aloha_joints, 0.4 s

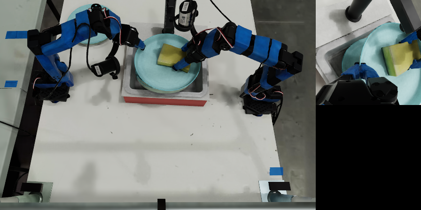R joints 17 -16 6 63 93, 55 -65 153, 15 59 -79, 97 -24 0, 43. L joints -16 2 -18 70 -38, 73 42 162, 16 -57 -81, -47 -76 45, 3. Camera -279 -17 669, 34 1 -94, 7 -100 1
[-0.286, 0.035, -0.307, 1.222, -0.669, 0.03, 0.304, -0.277, 0.105, 1.096, 1.616, 0.38]

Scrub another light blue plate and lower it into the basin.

[-0.276, 0.015, -0.274, 1.192, -0.672, 0.00, 0.205, -0.299, 0.147, 1.093, 1.609, 0.36]
